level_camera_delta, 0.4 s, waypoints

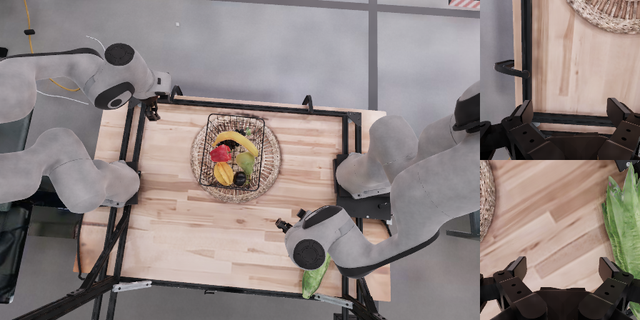R 187 971 -54, 10 99 9, 81 -2 -58, 85. L -298 948 393, 0 100 0, 1 0 -100, 85. Camera 1130, 0 98 20, 100 0 0

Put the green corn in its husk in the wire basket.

R610539379509481498501 L500500500
